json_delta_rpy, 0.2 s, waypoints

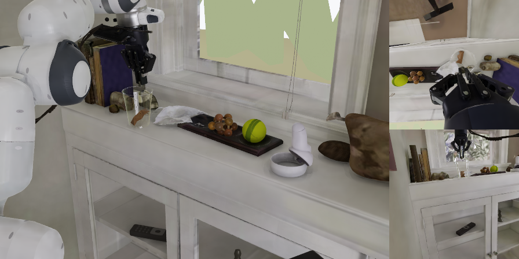R 680 93 142, 11 -4 -99, 34 94 0, 17. Camera -492 -622 550, 84 39 -38, 42 -91 0

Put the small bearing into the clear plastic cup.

{"arm": {"position": {"x": -11.9, "y": 7.2, "z": 2.1}, "rotation": {"roll": 0.2, "pitch": 0.5, "yaw": 0.3}, "grip": 0.00}}
